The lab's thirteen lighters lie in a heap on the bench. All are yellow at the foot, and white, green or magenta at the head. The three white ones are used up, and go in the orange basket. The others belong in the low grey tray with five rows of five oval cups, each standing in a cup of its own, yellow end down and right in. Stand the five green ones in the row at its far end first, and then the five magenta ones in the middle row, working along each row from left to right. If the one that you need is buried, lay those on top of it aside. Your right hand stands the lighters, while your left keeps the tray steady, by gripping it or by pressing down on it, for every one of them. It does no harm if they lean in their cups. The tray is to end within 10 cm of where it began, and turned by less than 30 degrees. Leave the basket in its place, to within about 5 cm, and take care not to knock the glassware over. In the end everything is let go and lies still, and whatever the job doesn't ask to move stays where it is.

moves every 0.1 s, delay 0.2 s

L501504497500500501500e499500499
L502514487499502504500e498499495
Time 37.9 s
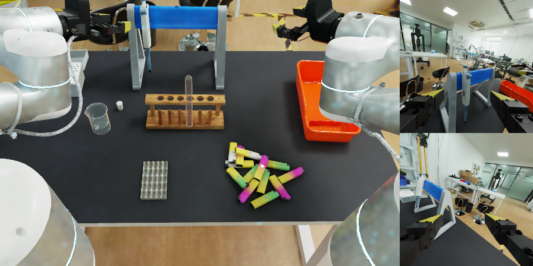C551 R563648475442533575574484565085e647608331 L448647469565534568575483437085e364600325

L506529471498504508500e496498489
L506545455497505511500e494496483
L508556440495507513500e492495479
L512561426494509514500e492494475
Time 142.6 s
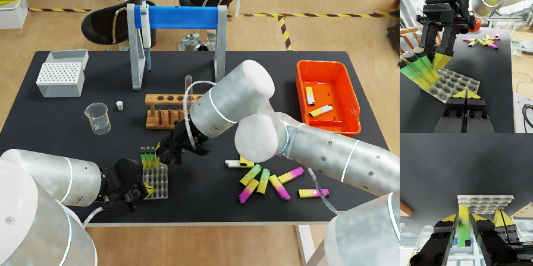C551 R474708395435576498504501400030e626650339 L472713373563571532544501410000e358608305

R504494500
R509488500
R510486501
R508485501
R506486500
R506486500
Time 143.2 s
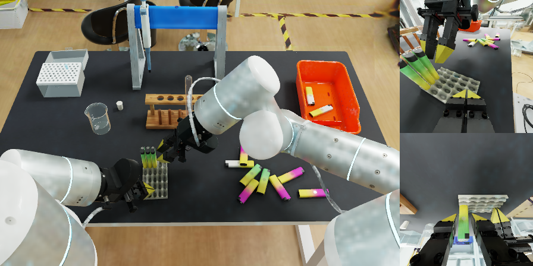C551 R477704395435576498504501400030e628648338 L472713373563571532544501410000e358608305

R508475501500500500512
R510464501500500500512
R505471502501500501508
R500486501
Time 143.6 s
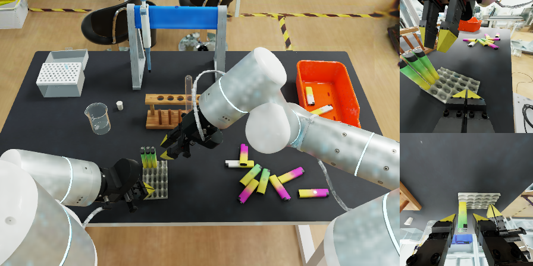C551 R480698395435576497504500400037e631644338 L472713373563571532544501410000e358608305

R500498499
hold
hold
hold
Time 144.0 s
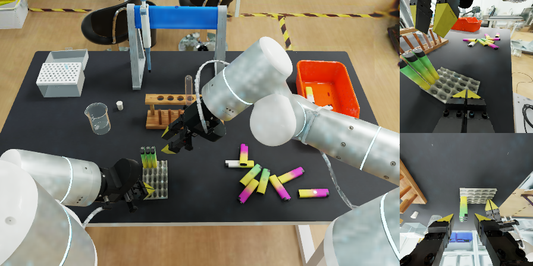C551 R480693396435576498504501400041e633641338 L472713373563571532544501410000e358608305

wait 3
R501501499498501499500e501497501
R504503497495502498500e502492503
R509505494491504497500e505484505
R514509490486506496500e507476507
R520513487481508494500e508469510
R525516485477511491500e507463512
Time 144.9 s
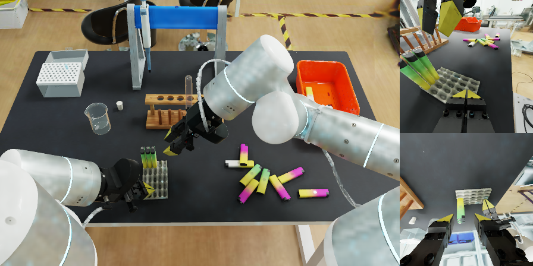C551 R483693393436577493499491400041e634637339 L472713373563571532544501410000e358608305

R529517484474513489500e506457514
R531516483472515487500e504452515
R535517484471517485500e501449516
R537515486470519483500e497446517
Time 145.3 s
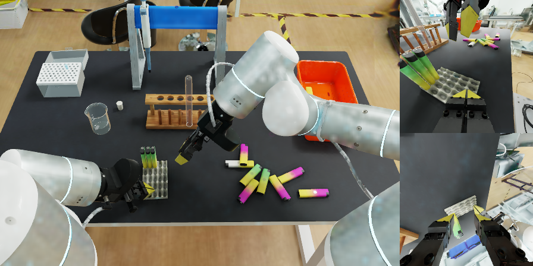C551 R492697387442578477479458412041e637622343 L472713373563571532544501410000e358608305

R539515487468522481500e493444517
R540513490469524479500e488444518
R541513493469524478500e484446517
R540510496470525477500e480448517
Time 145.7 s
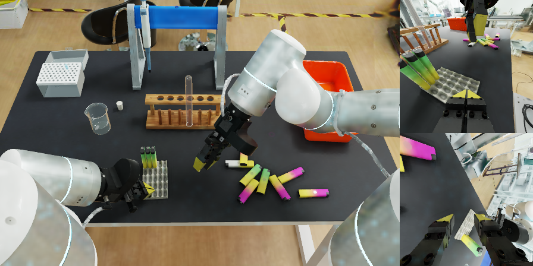C551 R506701382449575458444434450041e636601349 L472713373563571532544501410000e358608305

R539510501472526476500e477451516
R538508503474526477500e474454515
R537508505476526478500e473459514
R536508507478525478500e472464513
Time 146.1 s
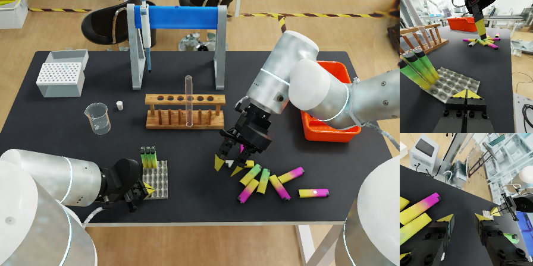C551 R521703381452569446416446506041e628581355 L472713373563571532544501410000e358608305

R533507508480523480500e473469512
R529506510484521482500e474475511
R526505510487518485500e477479509
R522504508489514488500e480484508
